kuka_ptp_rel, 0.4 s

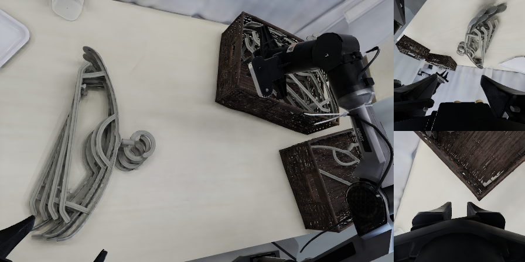R joints 8 116 -109 2 67 -112, 480 -213 196, 33 7 -94, -81 -49 -32, 25. L joints -84 21 -30 38 62 114, 133 183 246, 60 -57 -57, 50 82 -28, 99. Camera 162 206 684, 26 -45 -85, -8 -89 45

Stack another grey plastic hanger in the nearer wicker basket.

R: PTP_REL {A1 13.31, A2 2.02, A3 -0.61, A4 -0.50, A5 -0.47, A6 -1.29}
R: GRIP(25.6)
L: GRIP(99.8)
